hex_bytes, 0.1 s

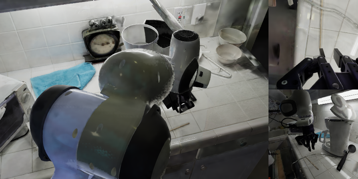R 169 771 633, 9 99 6, -42 -2 91, 26. Camera 908, 0 73 68, 100 0 0

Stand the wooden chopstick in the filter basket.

7B57FD8227FE81D7FEB46
